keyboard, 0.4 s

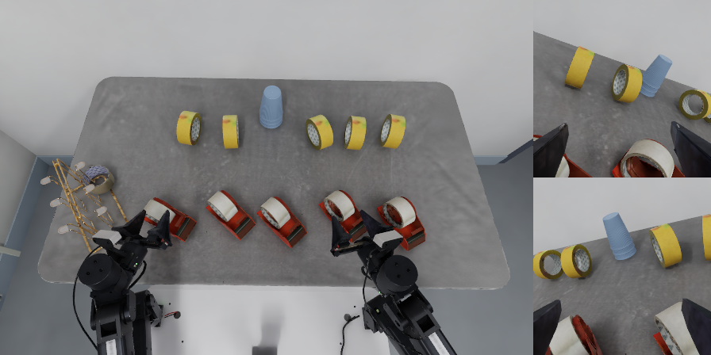R 213 708 221, -35 19 92, 90 35 27, 88. L -266 707 226, 27 18 95, 89 -42 -18, 75. Camera 907, 1 91 42, 100 -1 0

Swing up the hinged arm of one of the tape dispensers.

R> a56 f10 w1 k3 q6 l6 L> a22 f27 s4 k2 e4 j17 x25
